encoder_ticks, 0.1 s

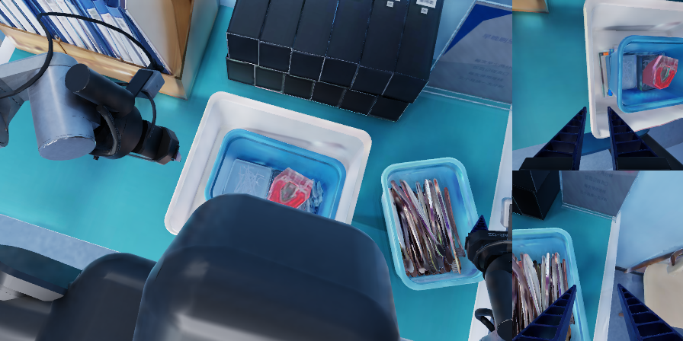R joints 28 -79 -2 -141 -17 46 -43, 344 -369 170, 74 -2 -67, 19 -95 24, 55. L joints -23 81 -20 -136 79 71 34, 289 202 188, 21 -30 -93, -4 -95 30, 30. Camera 67 -18 1032, 27 8 -96, 28 -96 0
2363,1151,2025,447,1859,2573,1563,55,1788,2966,1822,501,2948,2855,2435,30

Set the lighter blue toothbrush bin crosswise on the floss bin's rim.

2136,1007,2133,477,1607,2685,1515,38,1909,3059,1917,531,3023,2777,2529,30
